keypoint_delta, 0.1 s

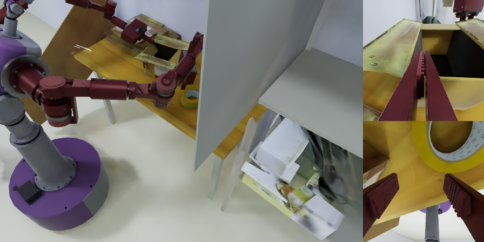R 2 956 1046, -23 97 5, 20 10 -97, 56. L -176 892 1339, 87 31 -38, -41 1 -91, 0. Base. Camera 1062, 0 77 63, 100 0 0

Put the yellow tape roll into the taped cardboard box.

R519501471489483526446490533 L500500500 B500500500
